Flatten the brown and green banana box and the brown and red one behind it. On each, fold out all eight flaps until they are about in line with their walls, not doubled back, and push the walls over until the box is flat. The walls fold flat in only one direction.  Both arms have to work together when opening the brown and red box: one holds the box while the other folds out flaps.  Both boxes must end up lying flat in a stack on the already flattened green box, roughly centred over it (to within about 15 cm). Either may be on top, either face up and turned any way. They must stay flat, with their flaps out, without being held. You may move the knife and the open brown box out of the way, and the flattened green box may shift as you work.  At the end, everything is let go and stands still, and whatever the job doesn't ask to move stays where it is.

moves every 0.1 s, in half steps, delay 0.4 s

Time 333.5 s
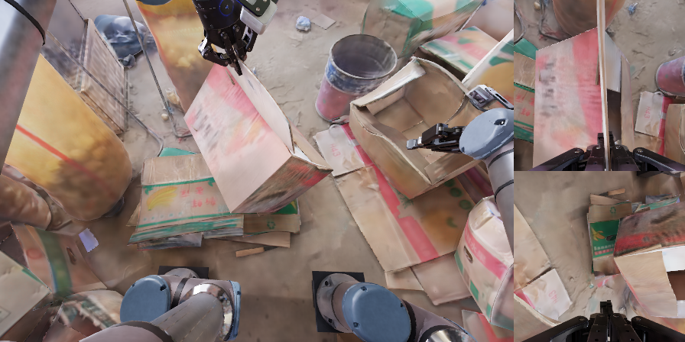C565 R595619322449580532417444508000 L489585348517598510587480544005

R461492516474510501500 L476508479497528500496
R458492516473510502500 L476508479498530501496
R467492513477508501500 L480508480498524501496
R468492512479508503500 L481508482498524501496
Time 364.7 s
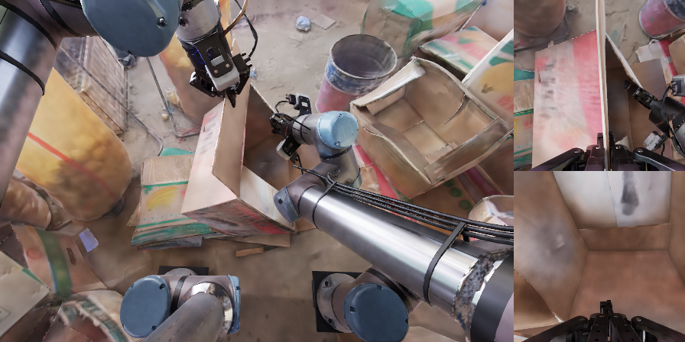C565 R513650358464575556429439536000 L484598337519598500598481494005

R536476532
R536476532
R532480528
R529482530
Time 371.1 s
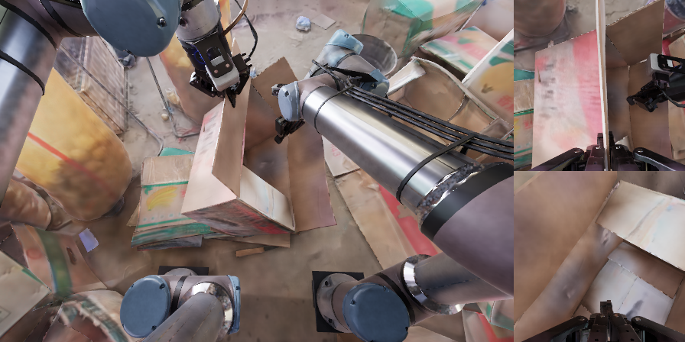C565 R513648342452582468434442453000 L484598337519598500598481494005

R481522460476492521500
R483522459476492521500
R484520461476492521500
R488516471482494516500
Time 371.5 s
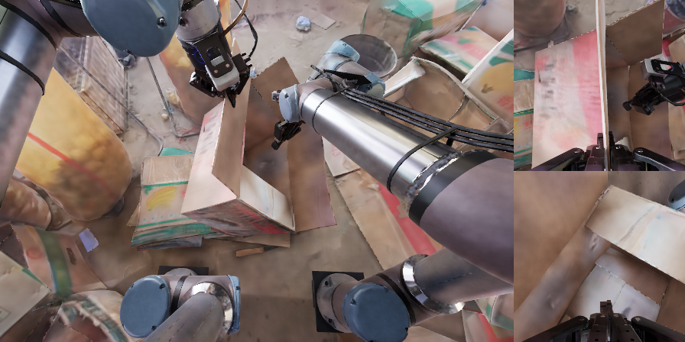C565 R511650338446573458441432456000 L484598337519598500598481494005

R489514472482496516500
R489514475483496514500
R489512475483496514500
R489512475483496514500
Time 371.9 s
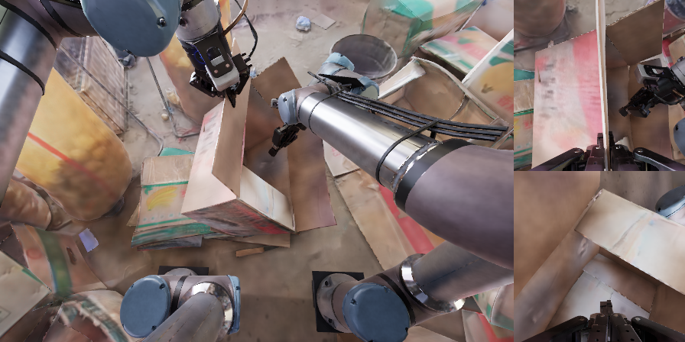C565 R508653333442564450449423461000 L484598337519598500598481494005

R490512477485496513500
R492512478486496512500
R493510483488496511500
R492508485489496509500
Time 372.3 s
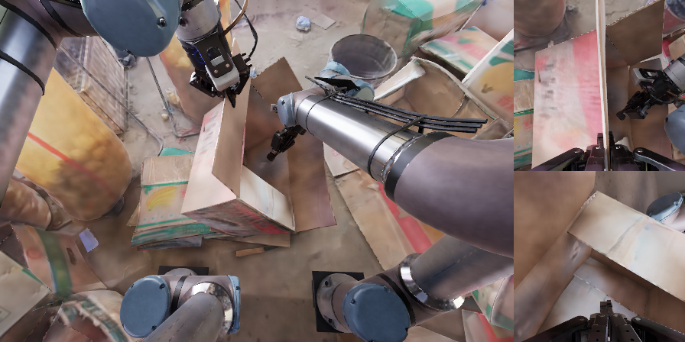C565 R507655330440557444454418466000 L484598337519598500598481494005

R494506487489498509500
R492504488491498508500
R494504490491498508500
R494504490492498507500
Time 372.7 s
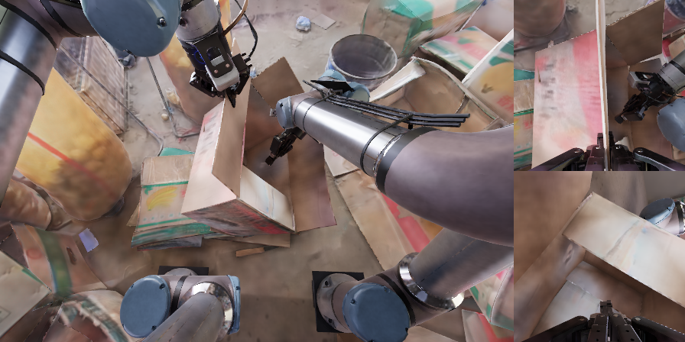C565 R506656327438551440458414470000 L484598337519598500598481494005

R495504491494498508500
R493504492495498507500
R495502494495498507500
R495502494495498504500
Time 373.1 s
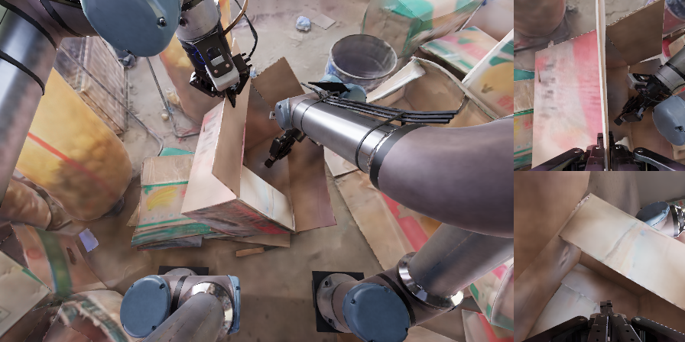C565 R505657325437547437462412473000 L484598337519598500598481494005

R495502494495498504500
R495502494
R496502495495498504500
R496502495495500504500
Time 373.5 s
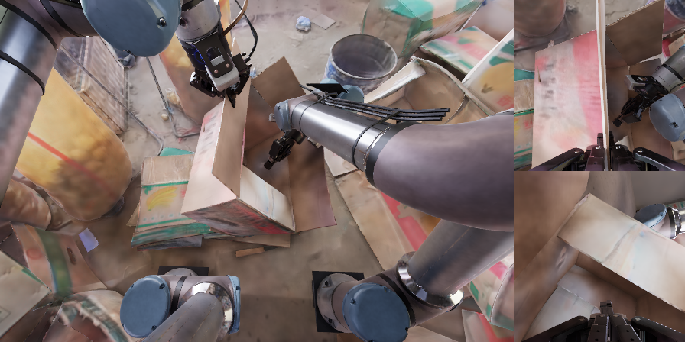C565 R505658324437544436464410474000 L484598337519598500598481494005

R496502495495500504500
R496500495495500504500
R496500495495498504500
R496502495495498504500
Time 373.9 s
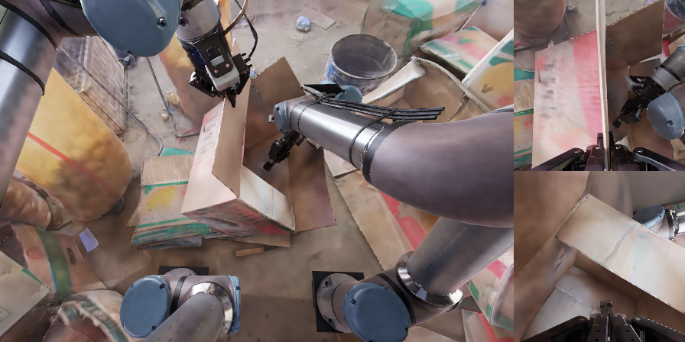C565 R504659323437542435465409476000 L484598337519598500598481494005

R496502495497498505500
R496500498
hold
hold
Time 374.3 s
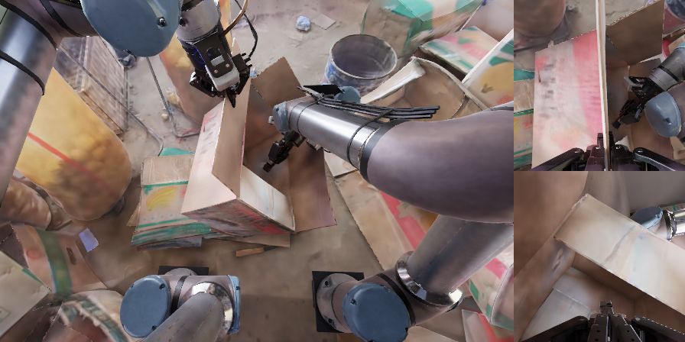C565 R504659323437539434467408477000 L484598337519598500598481494005

hold
hold
hold
R496492498
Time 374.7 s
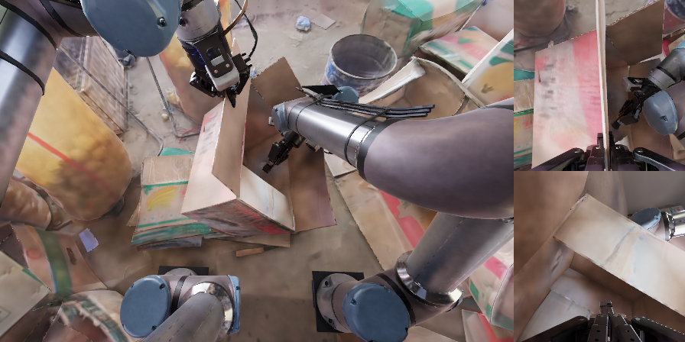C565 R504659322436538433468408478000 L484598337519598500598481494005

R495486497500498497500
R488492486
R482496479
R478504472
R475512466
R471514464
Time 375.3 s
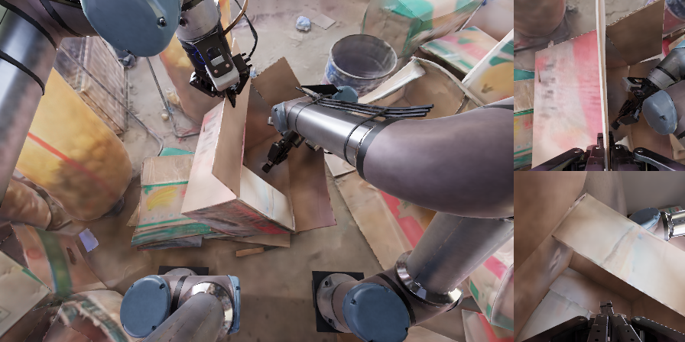C565 R503658322436538433469408478000 L484598337519598500598481494005

R475514469
R475514469
R475514466
R474516464
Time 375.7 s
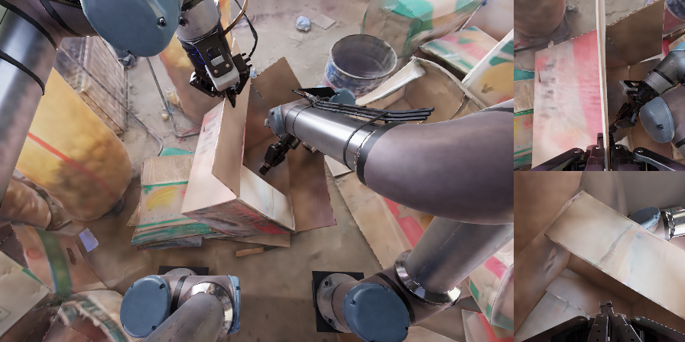C565 R500659319437538432468408478000 L484598337519598500598481494005

R473516463
R473516463
R477514467
R488504468
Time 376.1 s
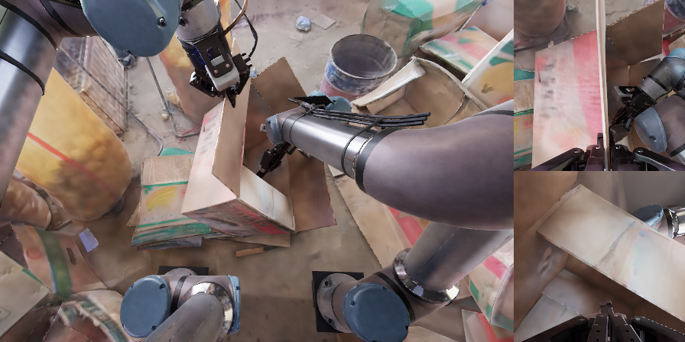C565 R497661315437538432468408478000 L484598337519598500598481494005

R501494467
R509484465
R513482470
R521478476
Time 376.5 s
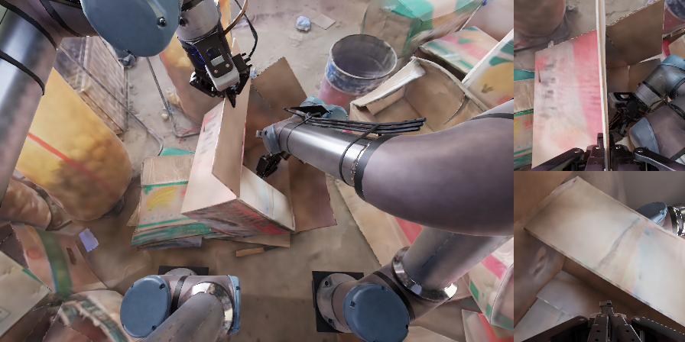C565 R494663311437538432468408478000 L484598337519598500598481494005

R527476485
R533472489
R539470495
R540470497
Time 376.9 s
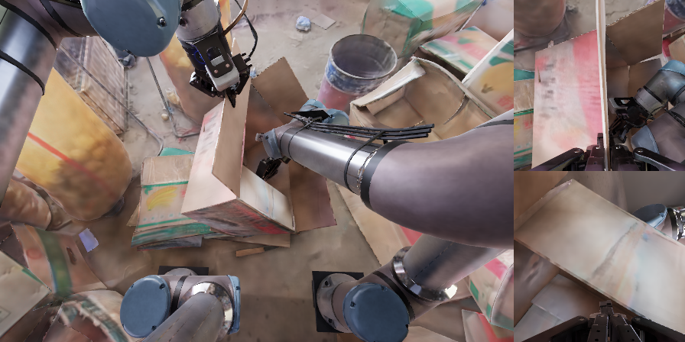C565 R495661308437538432468408478000 L484598337519598500598481494005

R541468498
R541468498
R536472498
R536472495
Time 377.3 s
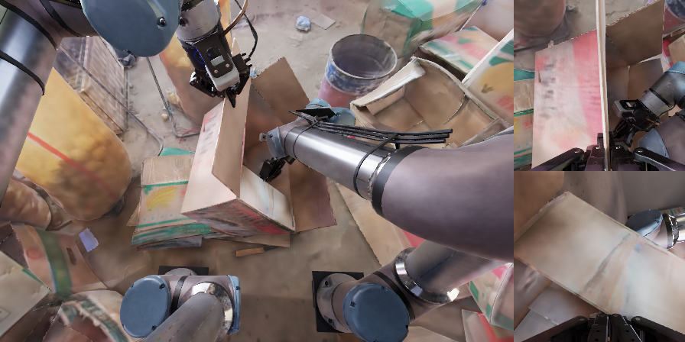C565 R498658307437538432468408478000 L484598337519598500598481494005

R533472492
R535470488
R536468487
R538466486
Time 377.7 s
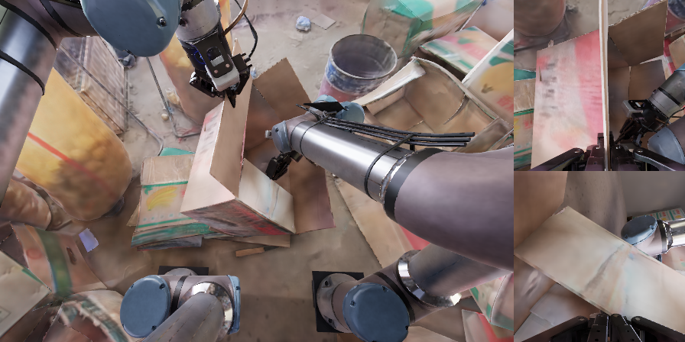C565 R502654306437538432468408478000 L484598337519598500598481494005

R536466484
R536466484
R531472486
R530474482
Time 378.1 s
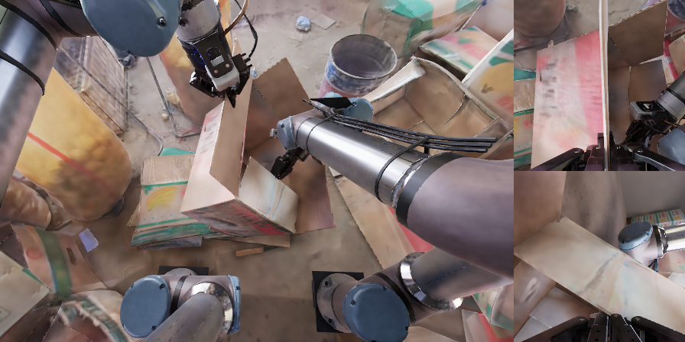C565 R506651305437538432468408478000 L484598337519598500598481494005

R528474478
R529472475
R529472469
R530472468
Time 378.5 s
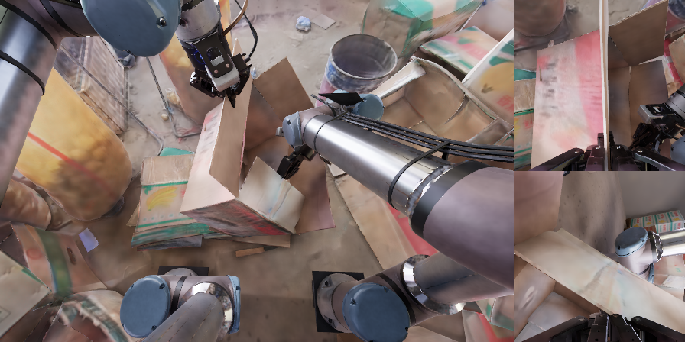C565 R510647303437538432468408478000 L484598337519598500598481494005

R529472467
R529474467
R526478472
R523480469
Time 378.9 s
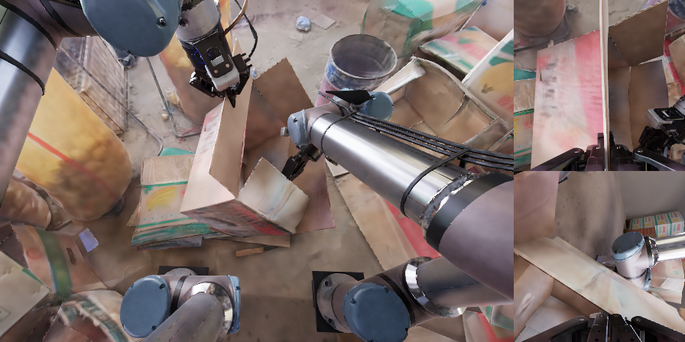C565 R513644301437538432468408478000 L484598337519598500598481494005

R521480466
R520480462
R518480457
R520480456
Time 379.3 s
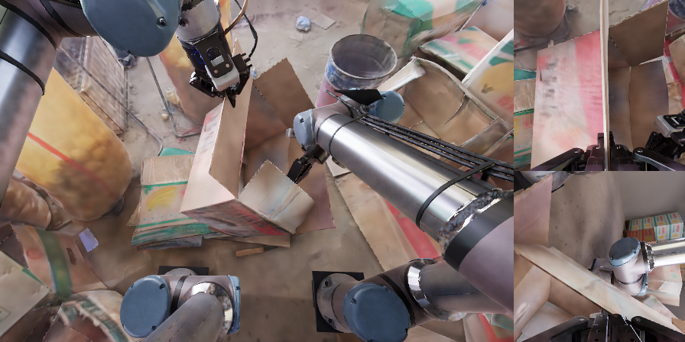C565 R516641297437538432468408478000 L484598337519598500598481494005

R520480456
R520480456
R517482461
R514484461
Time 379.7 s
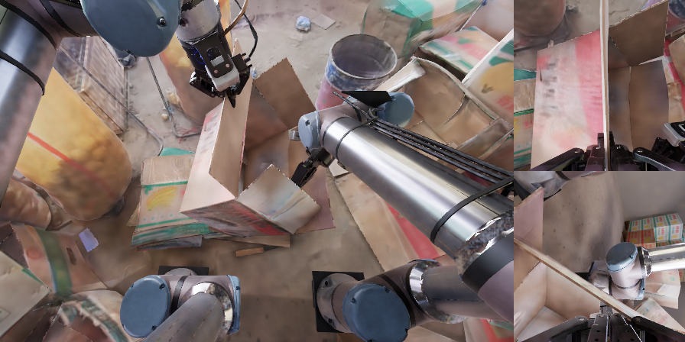C565 R518638293437538432468408478000 L484598337519598500598481494005

R511486458
R510486457
R509486452
R508486451
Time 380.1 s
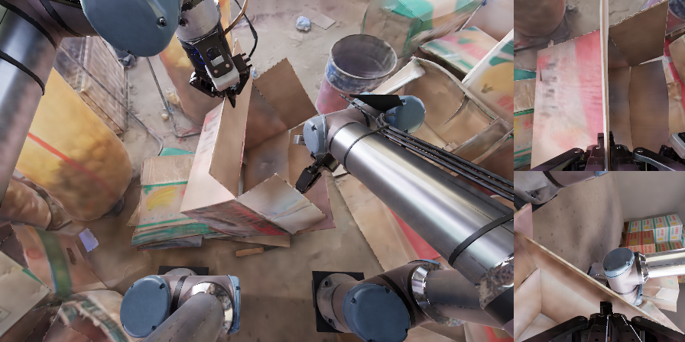C565 R520636288437538432468408478000 L484598337519598500598481494005

R508486451
R508486451
R507490457
R515488471
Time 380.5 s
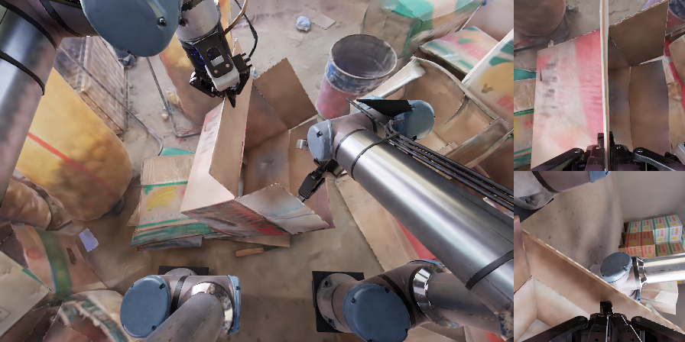C565 R521634283437538432468408478000 L484598337519598500598481494005

R524486485500502500500
R533484498502504499500
R539482505
R542478511
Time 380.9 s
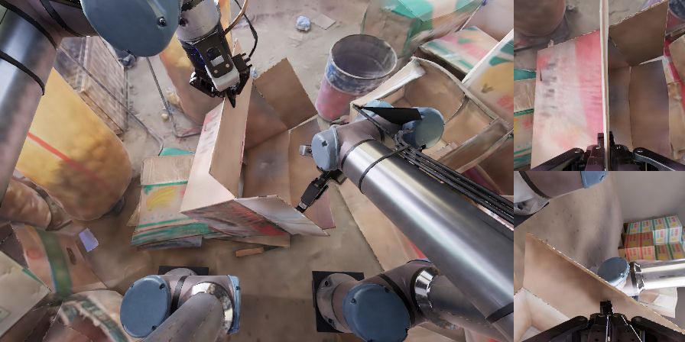C565 R522632278437538432468408478000 L484598337519598500598481494005

R543478513503504497500
R545478511503504497500
R546484513505508496500
R547488512506510495500
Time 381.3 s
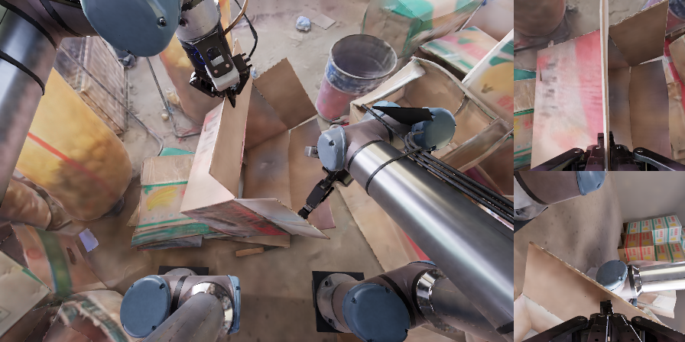C565 R525630278436539433468408478000 L484598337519598500598481494005

R549492513508514493500
R550494512506516492500
R550496512506516492500
R550496512506516492500
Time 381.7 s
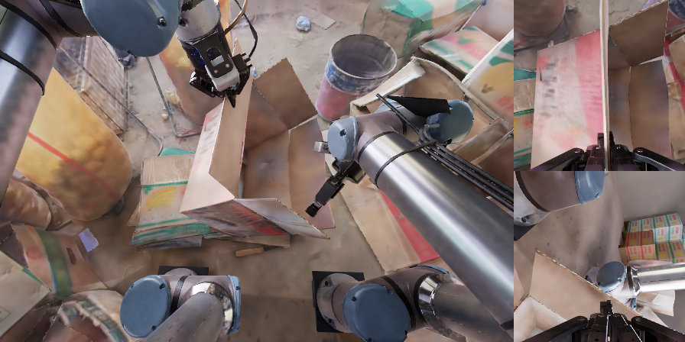C565 R531628279435540435466409477000 L484598337519598500598481494005

R547496512508514493500
R547496512508514493500
R547496512509516492500
R547498512509516492500
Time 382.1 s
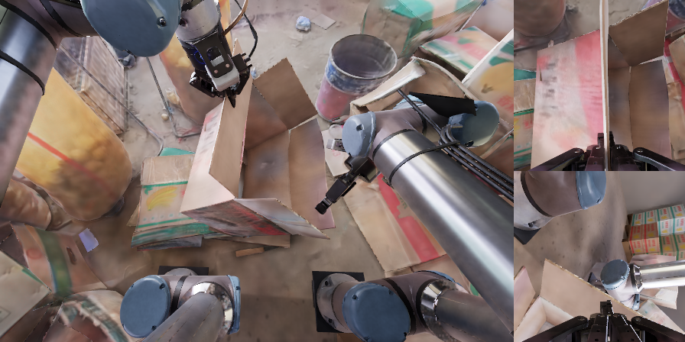C565 R536627281433544440462410477000 L484598337519598500598481494005

R549498513509516492500
R549498513509516492500
R549498513509516492500
R547498512508516493500
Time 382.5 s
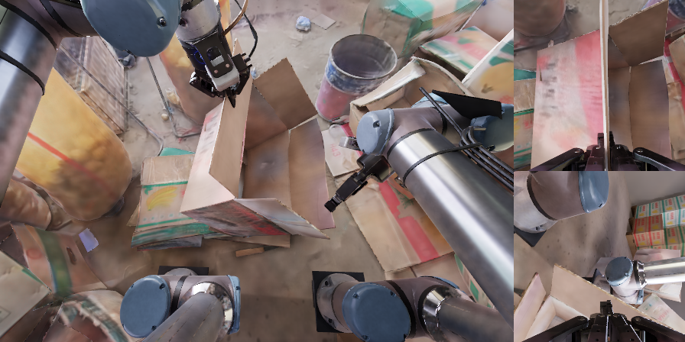C565 R542627282430547446458412477000 L484598337519598500598481494005

R547498512508516493500
R547498512506516492500
R550496512506516492500
R550496512508516491500
